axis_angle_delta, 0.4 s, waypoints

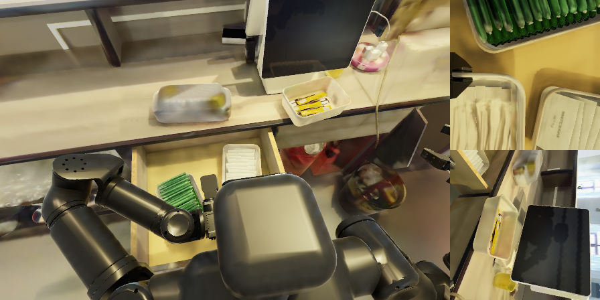R 260 -529 201, 83 48 -29, 50 -86 2, 105. L 194 49 -77, 17 -10 -98, -1 -99 10, 4. Camera 5 69 745, 49 -9 -87, -17 -98 0

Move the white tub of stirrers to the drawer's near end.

left position: -0.4 -0.3 -2.2; rotation: 0.19 0.84 0.50 0.3; gripper: 0.0
